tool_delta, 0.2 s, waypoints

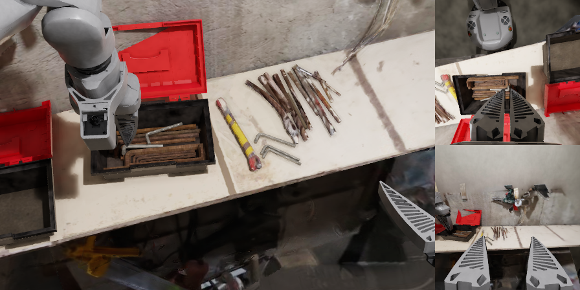R 286 655 335, -18 34 92, 98 -1 19, 119. L -167 793 491, 0 100 10, -100 0 -5, 12. Camera 874, 0 86 52, 100 0 0

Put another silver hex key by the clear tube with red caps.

L501504503500500500499
